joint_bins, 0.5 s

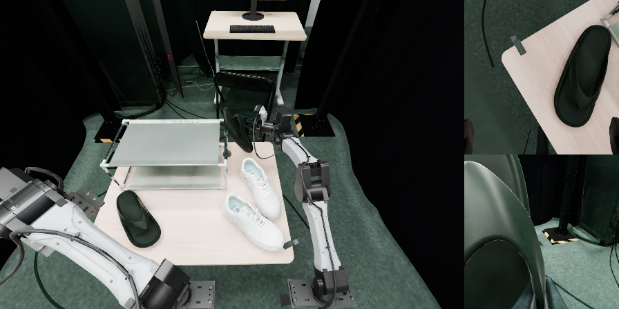R joints 7 155 135 10 -60 -13, 642 -3 186, 38 92 -8, 93 -37 7, 7. L joints 60 76 97 -83 0 0, 140 468 311, 23 40 -89, 86 -51 0, 98. Camera -52 65 816, 63 -1 -78, -2 -100 0

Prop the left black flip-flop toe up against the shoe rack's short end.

128 128 127 129 128 128 102 128 128 128 128 128 128 255
